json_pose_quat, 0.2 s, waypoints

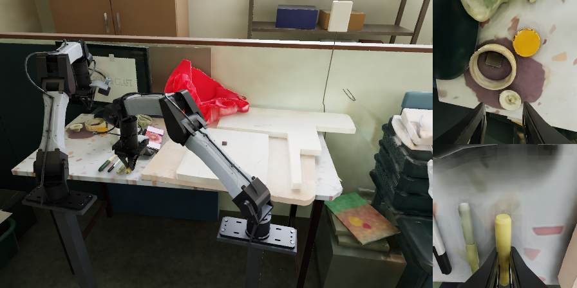R 200 167 16, 0 10 -99, 0 -99 -10, 13. L 444 467 126, 8 3 -100, -93 -35 -8, 40. Camera -603 -332 630, 84 19 -50, 23 -97 1
{"right": {"position": [0.200, 0.167, 0.016], "rotation": [0.052, -0.999, -0.002, 0.001], "gripper": 0.013}, "left": {"position": [0.444, 0.467, 0.126], "rotation": [0.034, -0.820, 0.570, -0.024], "gripper": 0.040}}

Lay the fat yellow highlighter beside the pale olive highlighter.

{"right": {"gripper": 0.006}, "left": {"gripper": 0.039}}
